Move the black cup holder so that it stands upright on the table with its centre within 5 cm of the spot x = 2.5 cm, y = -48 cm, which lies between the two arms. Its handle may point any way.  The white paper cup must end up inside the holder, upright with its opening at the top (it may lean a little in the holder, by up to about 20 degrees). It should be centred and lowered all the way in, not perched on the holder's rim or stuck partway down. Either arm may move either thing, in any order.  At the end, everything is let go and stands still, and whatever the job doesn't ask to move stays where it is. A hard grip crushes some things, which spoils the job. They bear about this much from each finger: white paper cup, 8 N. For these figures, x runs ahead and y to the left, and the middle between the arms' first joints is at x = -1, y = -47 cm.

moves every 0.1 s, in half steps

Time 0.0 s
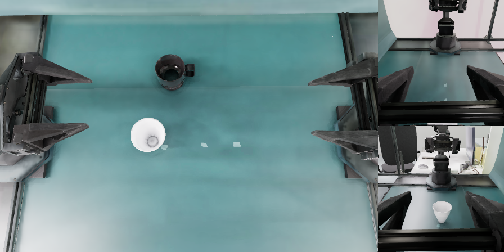C575 R543595284400496498498497600069 L460599288600502503503497400068

R476502509501504490460 L508516509501498511460
R454504519500508479460 L516530515502494520460
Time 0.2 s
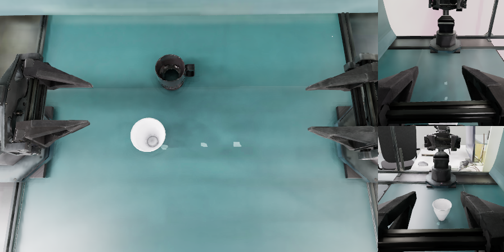C575 R542596284400500498498497600047 L460601288600506503504498400046

R432500529500510473470 L521540525502492526470
R426498538499512470489 L524536530500490527489
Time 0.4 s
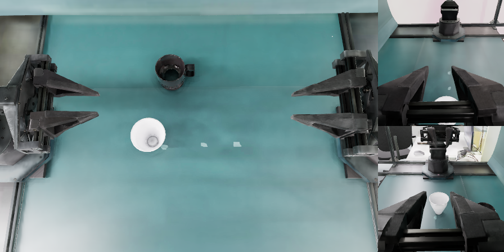C575 R536598286400510501501497600028 L462605290599514506506499400027

R434496536499512477500 L521526527502492521500
R436500539499512477500 L519522527502492521500
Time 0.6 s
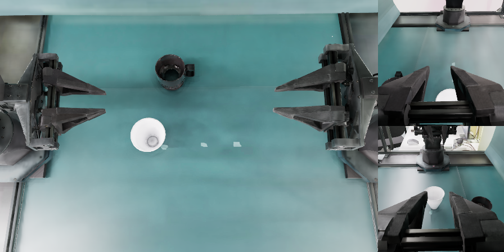C575 R531599289401517503503497600026 L463608292598520508508500400026

R433502542499512477500 L517526526502492521500
R437504541499512477500 L516522524500492521500
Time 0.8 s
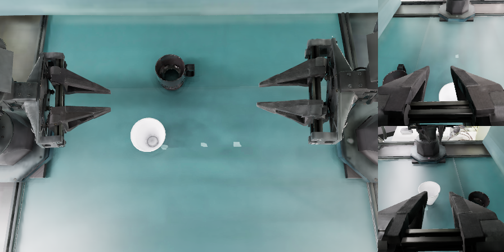C575 R524602292404528507506497600026 L464613294595529510510501401026

R440506544496512478500 L515522526500492521500
R439510548497512476500 L513524525500492521500
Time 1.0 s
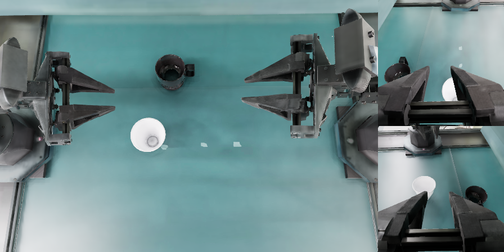C575 R521604294406534509508497600026 L465615295593535511511502401026

R441508549498510479500 L513524527498492520500
R442512551498510479500 L511524524496494520500
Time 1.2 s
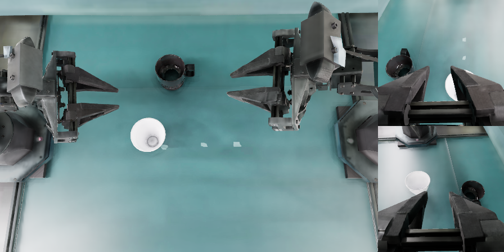C575 R515607298410543511511497599026 L465619297590542513513503401026

R444518552496512478500 L509524524495496522500
R446518552496512478500 L508524521495496522500
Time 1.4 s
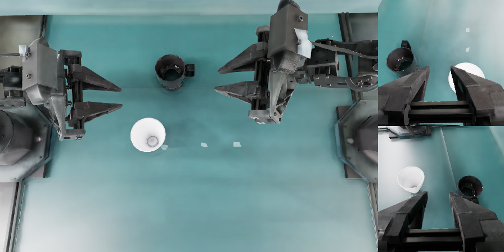C575 R509611303416552513514497599026 L466623299585551513513504401026

R449522556494512479500 L509522518492496520500
R451524556496510480500 L509522513492498519500
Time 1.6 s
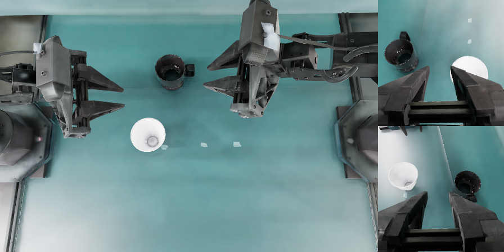C575 R505616307421560515516497599026 L466627300581557513513504401026

R453524559496510480500 L509524513492500519500
R471508541497508489500 L509510511495498511500
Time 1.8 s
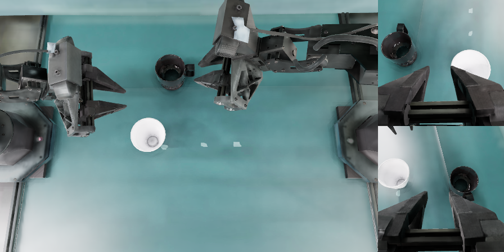C575 R502621311426566515518498598026 L466630301577562511512503401026

R472508542497508489500 L508508509493500510500
R469514547496508486500 L509512505491502514500
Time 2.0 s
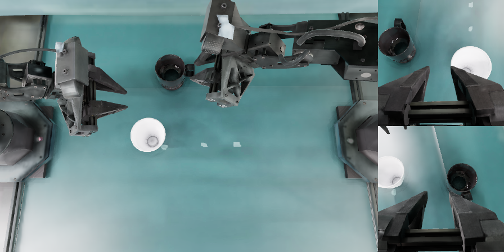C575 R500623312429569515519498598026 L466632301576565510512502401026

R464526556495510482500 L508516507488502517500
R475508547497508491500 L506508506493500510500
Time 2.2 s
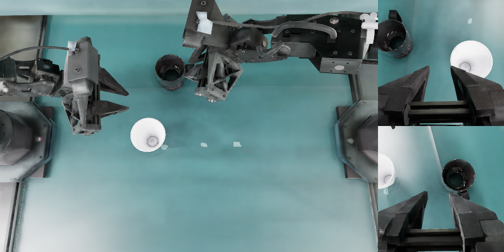C575 R497629317436576515522499598026 L466635302570571507510499401026

R478510545497508491500 L508506502491502510500
R476518549495508488500 L510510501488506511500
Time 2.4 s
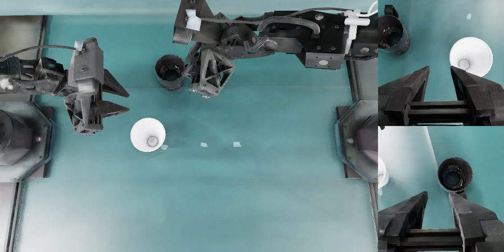C575 R496631319439578515523499597026 L466636301568573505509498400026

R474530557495508484500 L510514501486506512500
R480510544499506491500 L510504503489502507500
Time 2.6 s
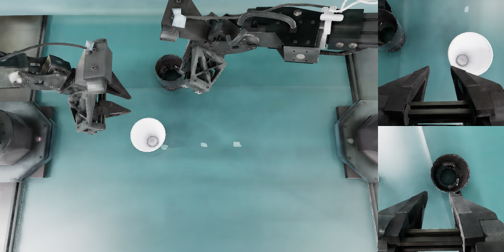C575 R494637323445582514525500597026 L466639301564577501507495400026

R485508543498506493500 L510502503489502507500
R485510541498506493500 L510504501489504507500
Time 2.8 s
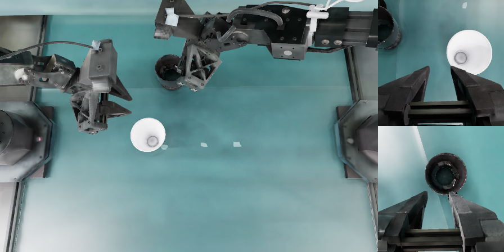C575 R493642326450586514527500596026 L466641301561579497505492400026

R486512544497508491500 L508506502487502509500
R487504542498506493500 L508502502489502507500
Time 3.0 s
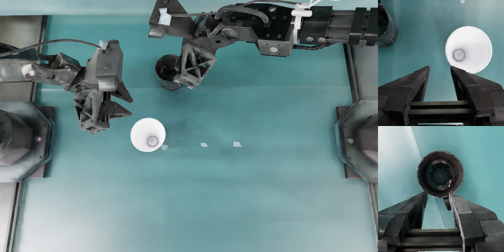C575 R492645328454588513528500596026 L466643301558581494504489401026

R489492534499504497500 L508498502492502504500
R491486531500504500500 L507498504492502504500
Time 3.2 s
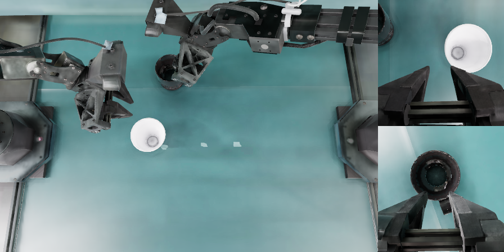C575 R492648330458590512529501596026 L466644300556582491503487401026

R492482527502504501500 L506498506492500504500
R493480523 L506496506492500504500
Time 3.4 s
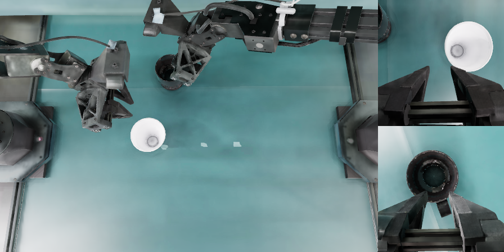C575 R491651331460591512529501596026 L466645300553584489503485401026

R493476523501504503500 L508494507493500502500
R493476523 L507494504493500502500
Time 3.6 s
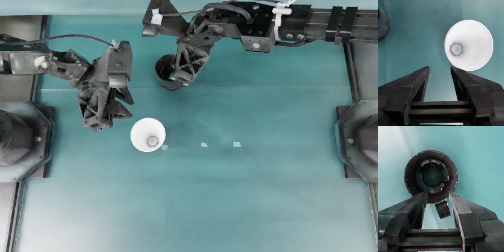C575 R491652332462592511530501595026 L466646301551585487503483402026

R492478525501504503500 L506494506494500500500
R492476527 L506496506495500503500
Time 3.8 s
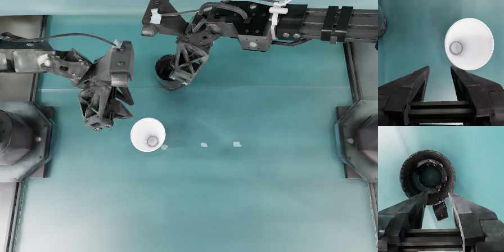C575 R491653333463592511530501595026 L466647301550585485502481402026

R492470520503504505500 L508492507
R493466517502504507500 L507488504
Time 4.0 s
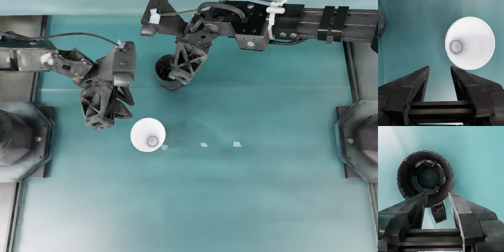C575 R491654333464593511531501595026 L466648301549586484502481402026

R493462515502502507500 L509486505
R493460515504502508500 L509486505
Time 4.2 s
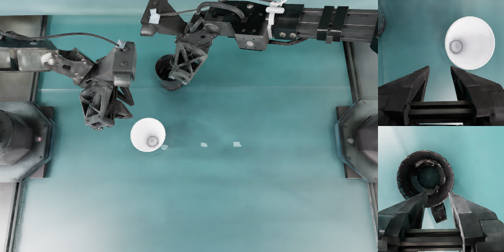C575 R491654333464593511531501595026 L466648301548586484502481402026

R493460517504502508500 L507486504
R493460517503502509500 L507486504
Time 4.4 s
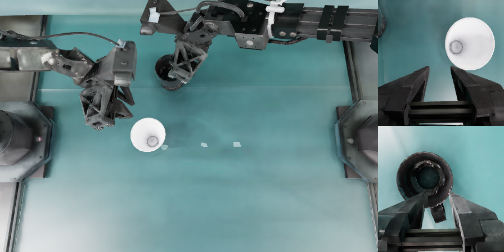C575 R491654334464593511531501595026 L466647301548586484502481402026

R496466513502502507500 L505488504
R495470509502502507500 L505490504
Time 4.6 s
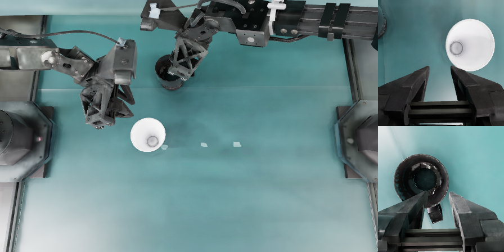C575 R491653335463592511532501595026 L466647301549586484502480402026

R495476503 L503492503
R496484499 L502494501
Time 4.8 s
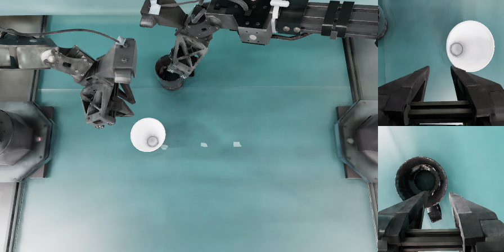C575 R491650335462592512532501595026 L467646301549585484503480402026

R499494497
hold
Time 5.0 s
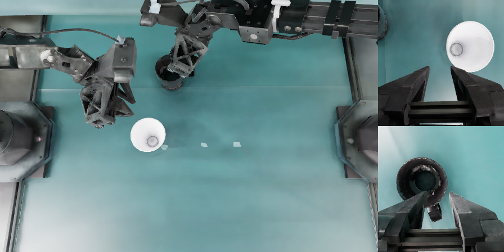C575 R490650335461591512532501595026 L467646301550585484503480402026

hold
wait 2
R501512509 L512508489499502497500
